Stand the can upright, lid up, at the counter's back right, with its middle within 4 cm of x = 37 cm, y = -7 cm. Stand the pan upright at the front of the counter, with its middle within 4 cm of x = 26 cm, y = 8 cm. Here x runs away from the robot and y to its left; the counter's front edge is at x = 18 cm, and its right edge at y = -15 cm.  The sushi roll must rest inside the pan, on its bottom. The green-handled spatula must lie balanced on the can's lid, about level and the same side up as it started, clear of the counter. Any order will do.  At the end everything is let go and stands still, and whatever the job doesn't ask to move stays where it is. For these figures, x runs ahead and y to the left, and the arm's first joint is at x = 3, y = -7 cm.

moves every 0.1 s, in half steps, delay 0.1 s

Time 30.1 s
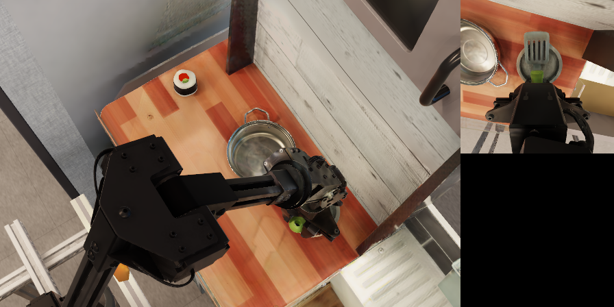C568 R522701305498600500427498569022

R504502500
hold
hold
hold
R500500500501500497515
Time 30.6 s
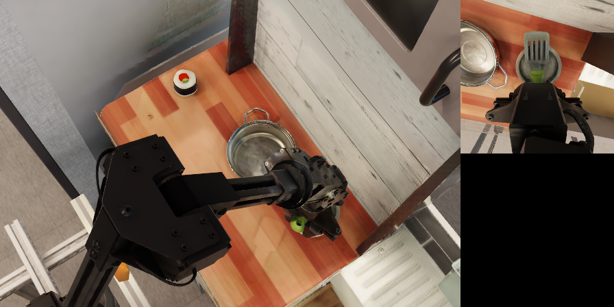C568 R522701305498600500427499568022

R500500500500500500515
R499500498500500500512
hold
hold
hold
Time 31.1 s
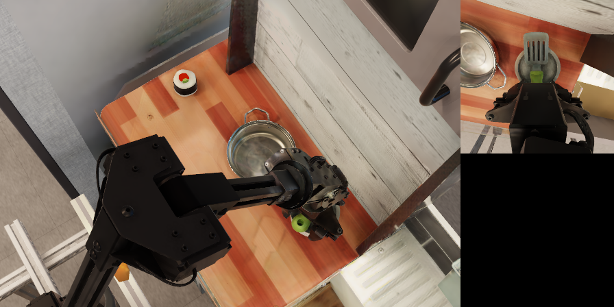C568 R523701305500600500427499568036

hold
R500470500
R500442500
R501446509500496500492
R501460518501494497492
R497480534501490497495
R495488547502488499500
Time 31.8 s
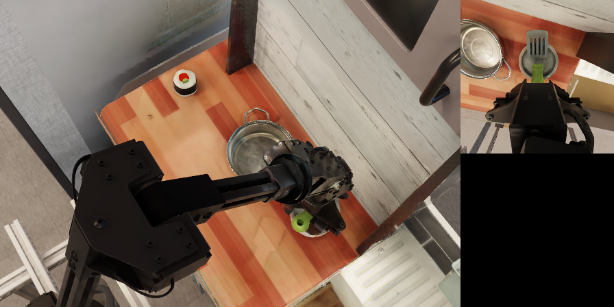C568 R522694306498600499426499567029

R489500564502482499500
R488510567500480500500
R486512552498484501500
R488516539498486501500
R492516535500484500500
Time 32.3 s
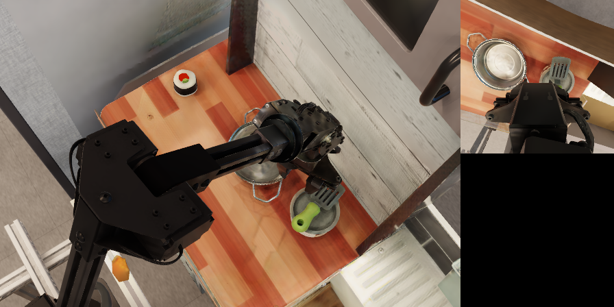C568 R521693319500600501417500556029

R491518533500484500500
R493514527500486500500
R494510522500490500500
R496510516500492500500
R496512514500490500500
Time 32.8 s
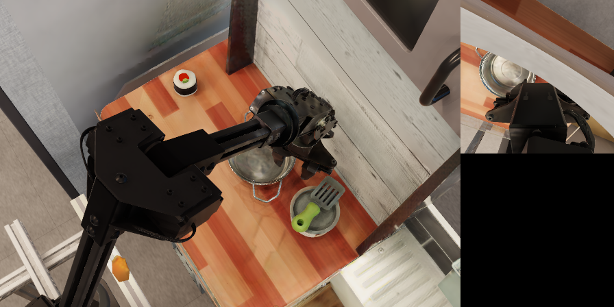C568 R520697324499600500413499549029

R496514514500490500500
R497512515500490500500
R497514515500490500500
R496510514502492499500
R496504509
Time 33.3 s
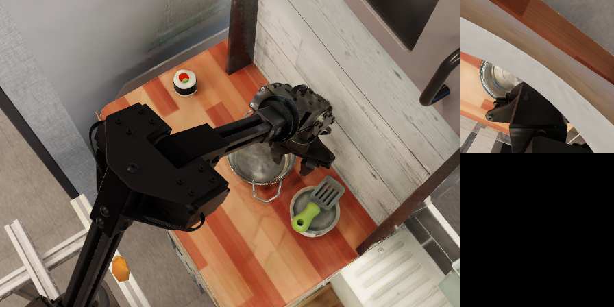C568 R520699326499600499410499543029

R497502506
R499500505
R497500506
R497502506
R499500505
hold
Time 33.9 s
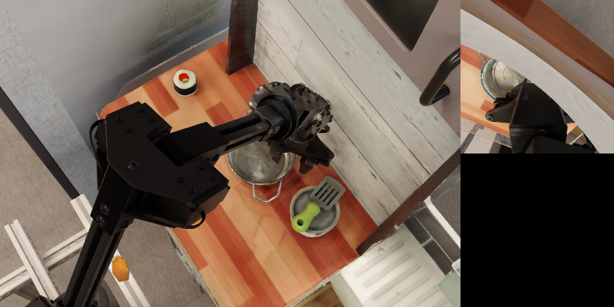C568 R520700327499600500409499541029

hold
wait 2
R502514496
R505528493
R505534493
R501532495
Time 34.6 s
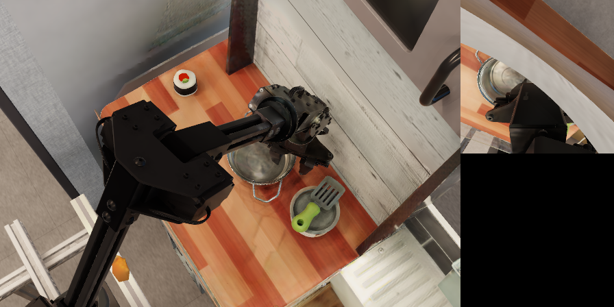C568 R520703327500600500408500540029

R501524497
R501518497
R502510496500500500471
R503502498500500500471
R502500499500500500485
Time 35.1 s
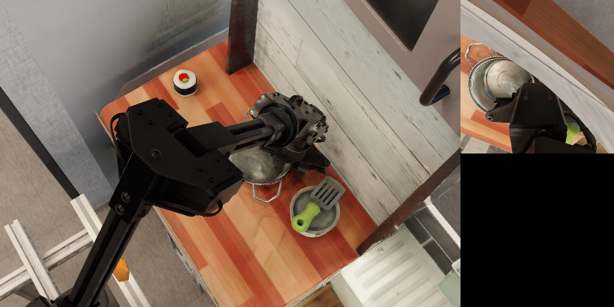C568 R520708327499600500408499539013

R501500497500502500491
R502500496498502501491
R503500498500502500491
R499486498
R498474497
R499462498
R500454500
R500466500
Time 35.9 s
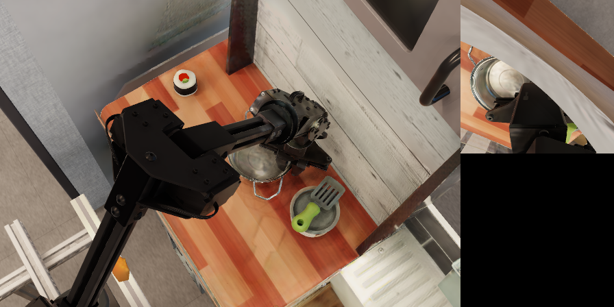C568 R520705327499600500408499539009

R502482499
R499492498
R499494498
R499494498
R500492500
R502494499
hold
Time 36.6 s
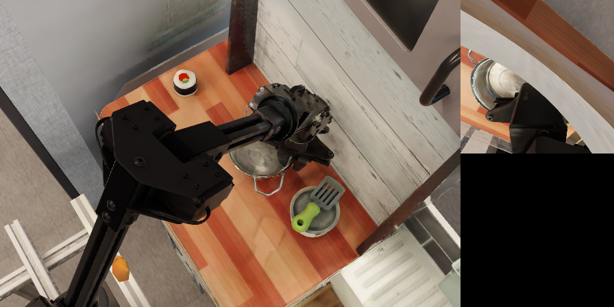C568 R520702327500600500408499539009

hold
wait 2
R469500495
R441500490
R455500494
R452500500
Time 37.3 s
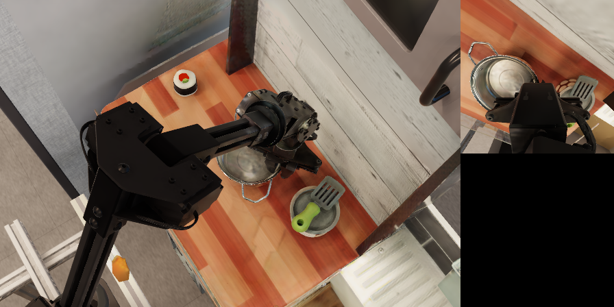C568 R514701325498600499408499540009

R442502496
R433502493
R453502499
R463504501
R467506498
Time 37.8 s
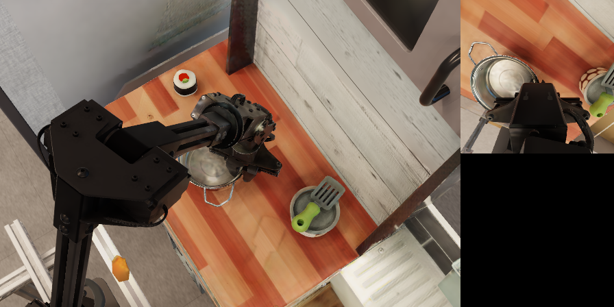C568 R503701324499600499408500539009

R466508497
R475512501
R483514503
R488514503
R491516501
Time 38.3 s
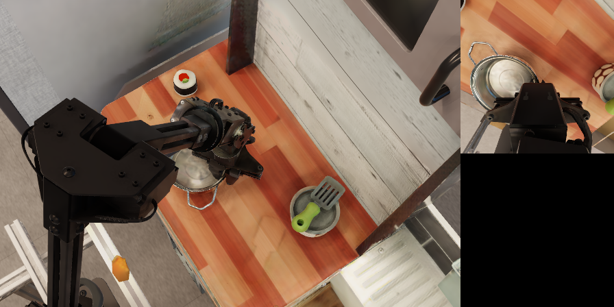C568 R497703323500600500408500538009

R496518500
R496520500
R495524499
R495518499
R496510500
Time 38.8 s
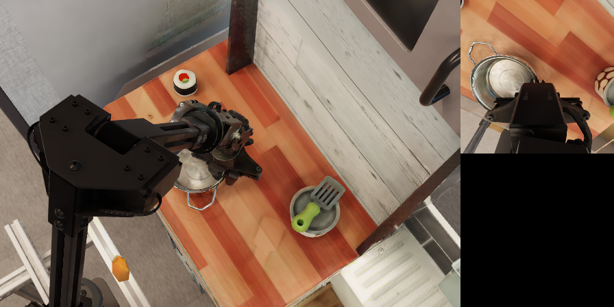C568 R497705324501600501408501538009

R497508502
R497508502
R496506500
R497506502
R497504502
R498504501
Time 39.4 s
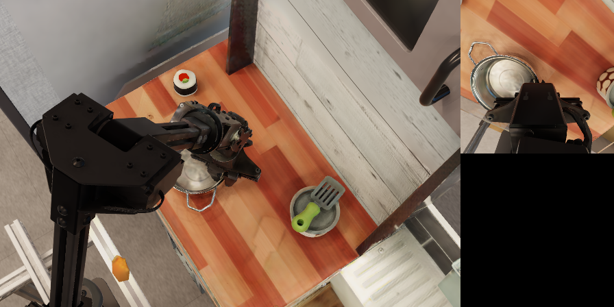C568 R497706324501600501408500538009

hold
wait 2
R498500501498500501515
R500500500498500501515
R499500498498500501512
hold
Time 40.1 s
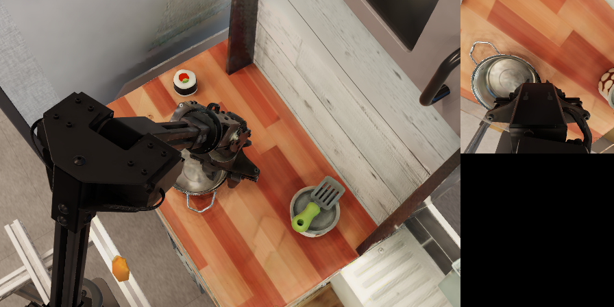C568 R496706324501600501408500538022

hold
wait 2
R500470500
R498440501
R496444514502498499529
R495458528505494497529
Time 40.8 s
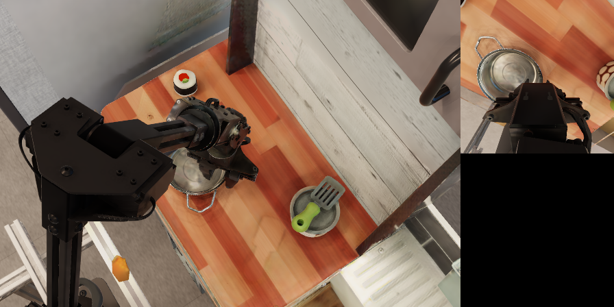C568 R495702323499600498408499539028

R485478546501490497517
R481482567501488497500
R475488572502486499500
R473498569500484500500
R474504566500482500500
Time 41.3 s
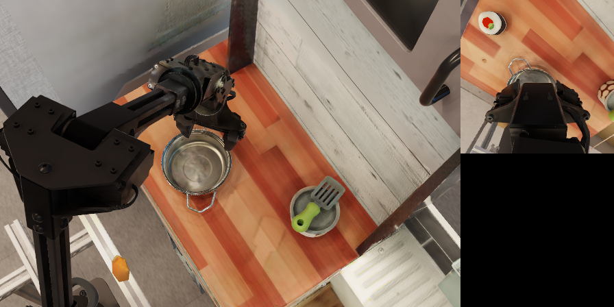C568 R491696336500600500405500531051

R474506571500482500500
R481504548499488498500
R486506540499488498500
R487506538498486501500
R486508540500484500500
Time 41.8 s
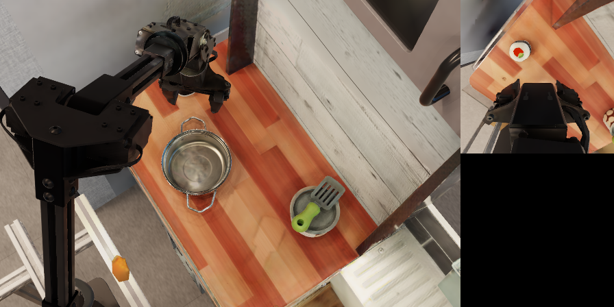C568 R486697349499600500402499521051

R489506532499486498500
R492504526499488498500
R494502517500492500500
R495504512500492500500
R495506512499492498500
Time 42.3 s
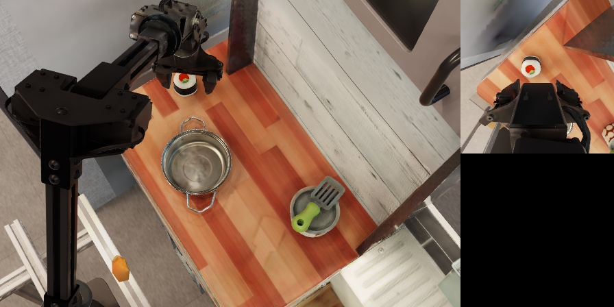C568 R484698356499600500401499514051

R496504514499492498500
R494504513498490501500
R496504514500490500500
R497504511499492498500
R497502506499494498500
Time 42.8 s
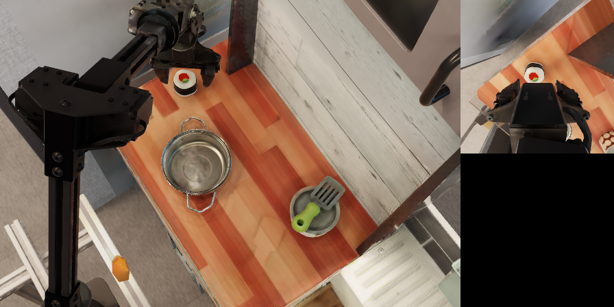C568 R483700359499600500400499508051

hold
hold
hold
R505516497
R509530492
R508536493
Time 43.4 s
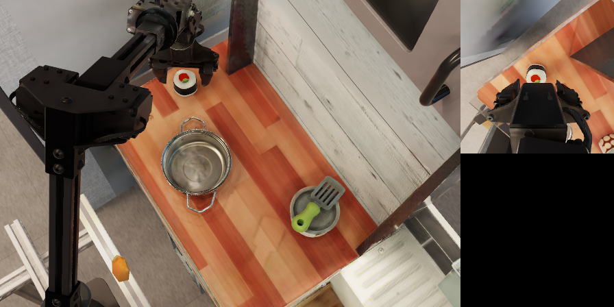C568 R482701360499600500400499506051

R505530497
R504522500
R503518498
R503510501502498499468
R503504501502498499468
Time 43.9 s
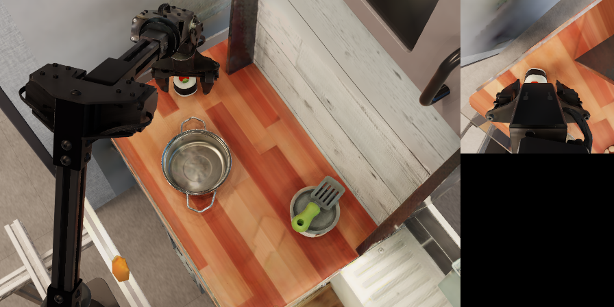C568 R483707359499600500400499505045

R503502501502500499480
R503502501502500499494
R504500500502500499494
R504500500500500500494
R503482501500500500504
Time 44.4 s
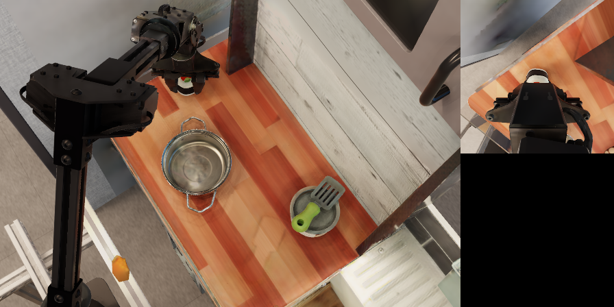C568 R483707360499600500400499505025

R501466497
R502448499
R501438502
R502456503
R503482501
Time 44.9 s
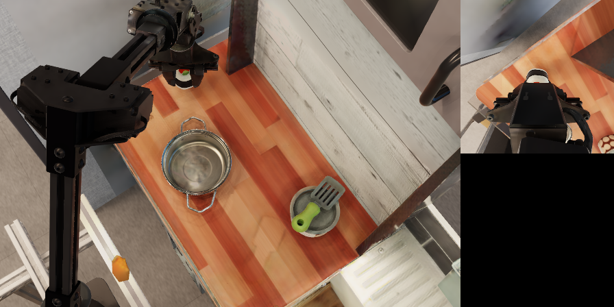C568 R482700359499600499400499505025

R501494497
R501494497
R502494499
R502494499
R502494499
R502496499
hold
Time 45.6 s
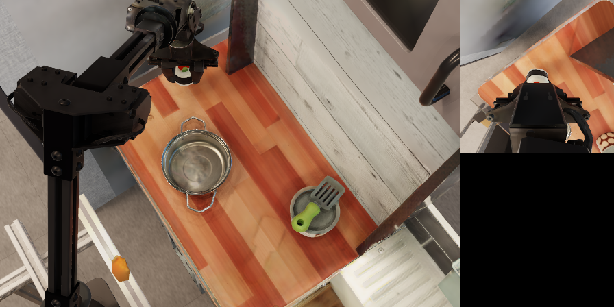C568 R482699360499600499400499505025

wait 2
R505496472
R506492443
R511490427
R512488428
R509490432
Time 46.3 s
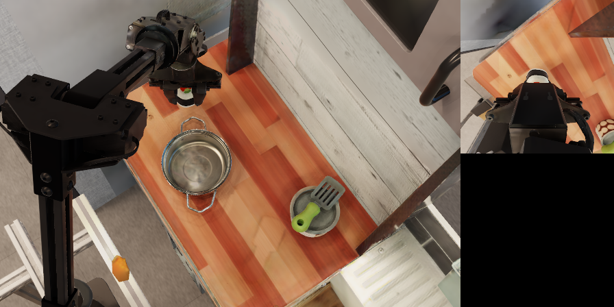C568 R484697348499600498400499504025

R509492432
R508494430
R508496438
R508500449
R505506458
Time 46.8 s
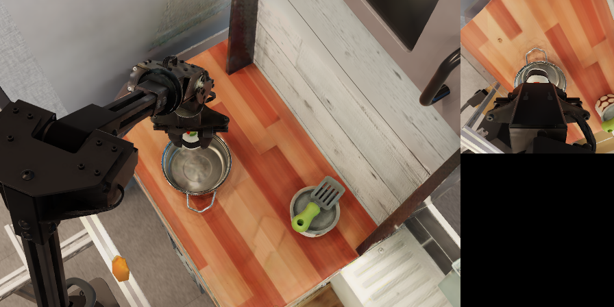C568 R486695332499600498400499504025

R504512470
R502516483
R500528493
R500536496
R498534497
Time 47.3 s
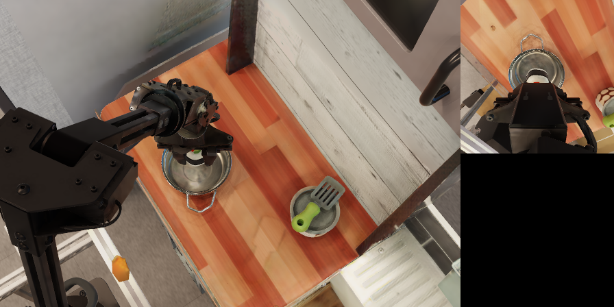C568 R487697328500600501400500504025

R497532495
R498524497
R498520497
R498522497
R498522497
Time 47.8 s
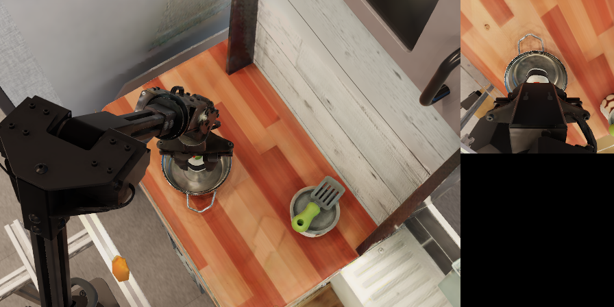C568 R487702327500600501400500504025

R496522498
R497520499
R497514499
R497508499
R497506499
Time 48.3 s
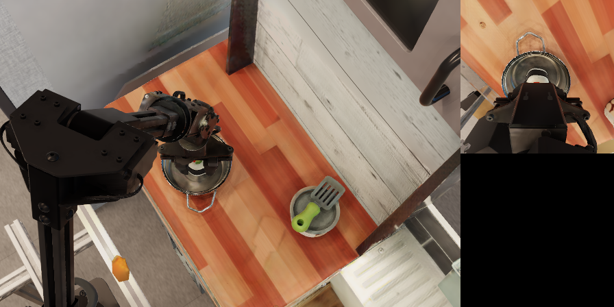C568 R487705327500600500400500504025

R499506498
R498506501
R497504499
hold
hold
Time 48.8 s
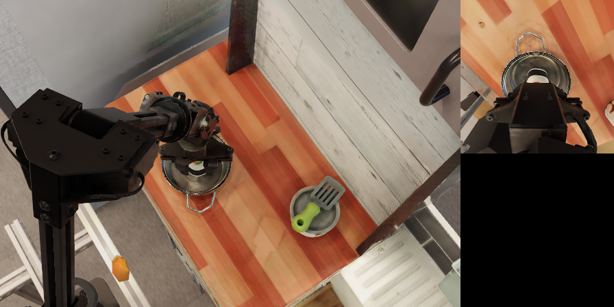C568 R487706327500600500400500504025

hold
R500502500502500499520
R499502498500500500520
R499500498500500500513
hold
hold
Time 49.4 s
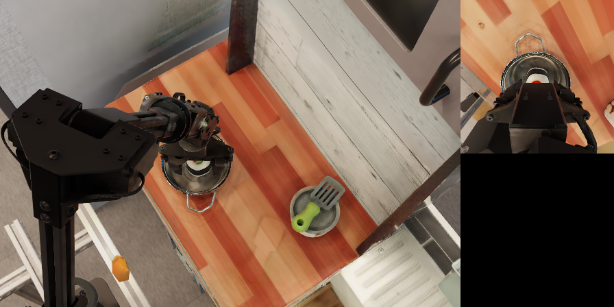C568 R487706327501600501400501504043

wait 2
R500484500
R500468500
R495444496
R497422499
R495422499
R490432494
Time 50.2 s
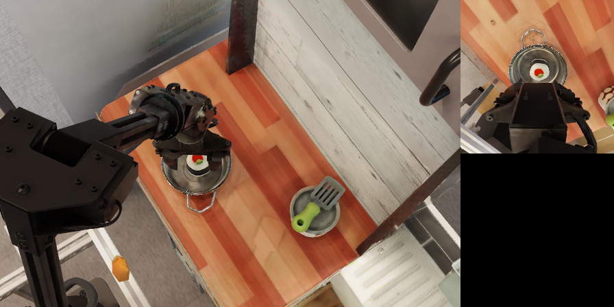C568 R486696326499600499400499504043

R493460495
R498484501
R498496501
hold
hold
hold
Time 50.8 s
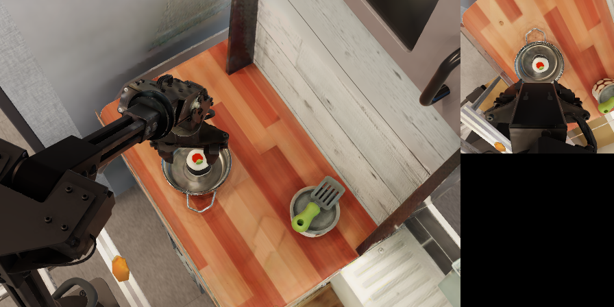C568 R486689325500600500400500504043

hold
hold
hold
hold
hold
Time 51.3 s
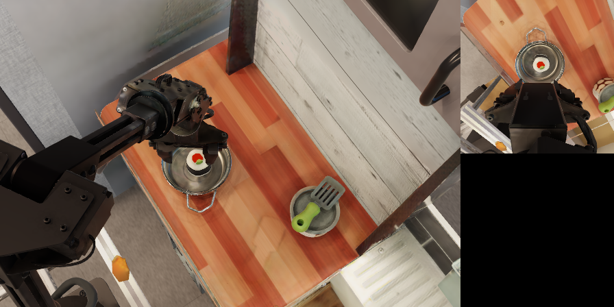C568 R485689325500600500400500504043

hold
hold
hold
hold
hold
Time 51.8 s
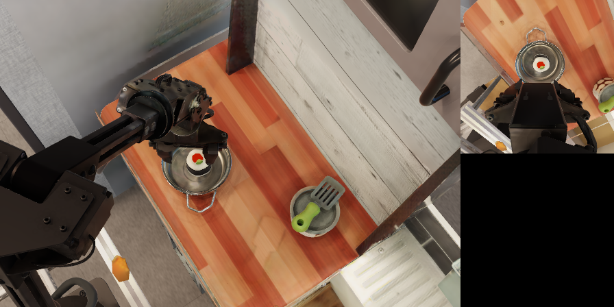C568 R485689325500600500400500504043

hold
hold
hold
hold
hold
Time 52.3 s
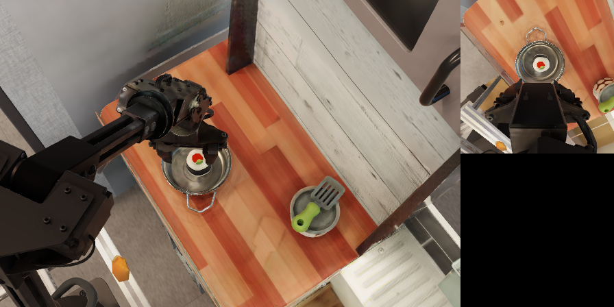C568 R485689325500600500400500504043

done
